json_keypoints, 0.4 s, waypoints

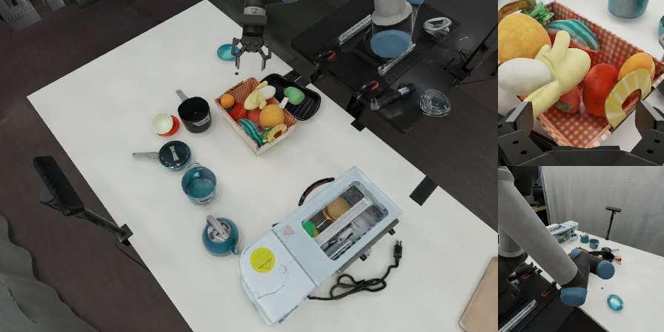R 482 -232 159, 60 55 -57, 67 -74 0, 80. Camera 1043 380 1018, -30 -33 -89, -74 67 0
{"arm": {"points": [409.7, -298.0, 228.1, 448.7, -195.0, 159.2, 515.8, -268.7, 159.1]}}

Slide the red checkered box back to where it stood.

{"arm": {"points": [372.0, -335.8, 153.0, 417.5, -235.4, 84.1, 480.0, -313.7, 84.0]}}
